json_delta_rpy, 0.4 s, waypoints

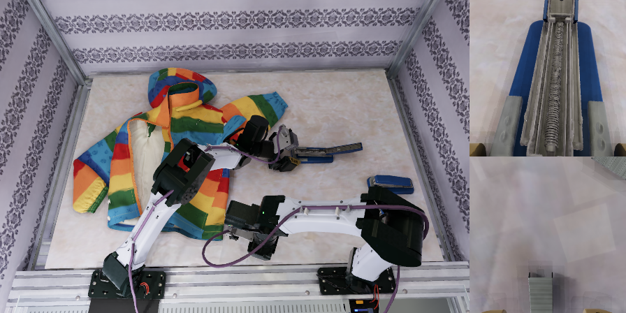R 93 -59 28, 0 2 -100, 94 -34 0, 33. L 390 -184 11, 4 -93 -38, -100 -5 0, 59. Camera -150 8 953, 49 1 -87, -2 -100 -1

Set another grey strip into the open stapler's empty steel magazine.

{"right": {"position": {"x": -2.0, "y": -3.2, "z": -17.3}, "rotation": {"roll": -1.4, "pitch": 0.4, "yaw": 0.0}}, "left": {"position": {"x": -2.9, "y": 0.9, "z": -2.9}, "rotation": {"roll": 0.7, "pitch": 0.6, "yaw": -0.6}, "grip": 0.47}}
